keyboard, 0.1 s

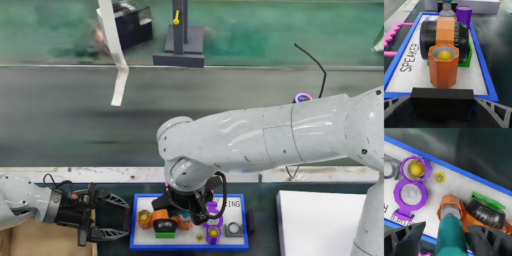R 0 735 305, 2 100 0, -93 2 -38, 43. L -155 815 304, 87 50 0, 0 0 -100, 56. Camera 855, 1 81 58, 100 -1 0

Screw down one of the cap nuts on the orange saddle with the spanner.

R> a1 x43 L> x41
